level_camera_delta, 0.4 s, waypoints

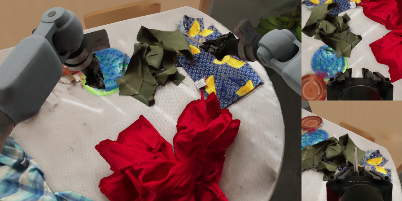R 165 1123 648, -55 70 45, 62 -1 78, 11. L -137 1059 487, 21 98 5, 21 0 -98, 27. Camera 1236, 0 93 38, 100 0 0

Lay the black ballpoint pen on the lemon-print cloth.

R553509528501522503489 L488495493500500501501
